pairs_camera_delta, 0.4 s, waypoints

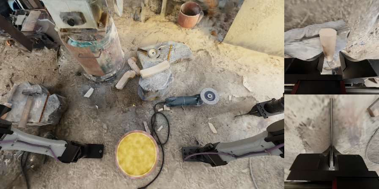R 634 104 689, 25 30 92, 21 91 -36, 6. L -753 80 647, -21 37 91, -97 -22 -13, 54. Camera 704, -1 -35 -94

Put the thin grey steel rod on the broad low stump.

R: position x=-67 y=-32 z=-89 rotation rx=+9.4 ry=-6.8 rz=-2.4 grip=-6 | L: position x=+50 y=-40 z=-96 rotation rx=+8.5 ry=+0.4 rz=+8.8 grip=+1
